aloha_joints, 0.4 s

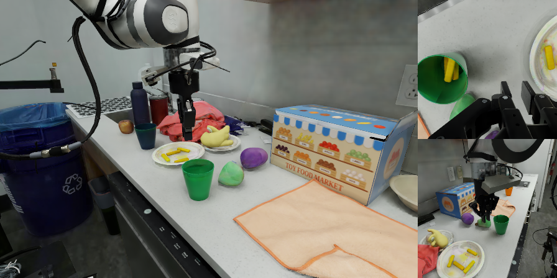R joints 8 1 6 -125 0 126 42, 523 131 132, 2 1 -100, 48 88 2, 21. Camera 163 -340 351, 63 68 -37, 73 -69 -2
[0.133, 0.010, 0.111, -2.182, 0.000, 2.207, 0.732, 0.24]

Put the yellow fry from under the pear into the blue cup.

[0.176, 0.138, 0.148, -2.046, -0.030, 2.180, 0.712, 0.23]
